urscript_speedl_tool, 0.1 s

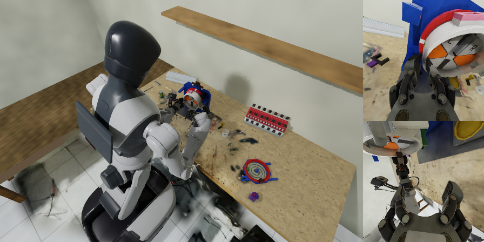R 76 1017 882, -25 63 74, 41 76 -51, 100. L 23 1023 1053, 60 5 80, 76 -33 -55, 8. Camera 1164, 0 77 63, 100 0 0

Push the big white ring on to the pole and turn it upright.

speedl(in_tool([0.000, 0.000, 0.000, 0.00, 0.00, 0.00]), a=5) # right
rq_move(43) # right
speedl(in_tool([0.002, 0.004, 0.008, 0.00, 0.00, 0.00]), a=5) # left
rq_move(255) # left
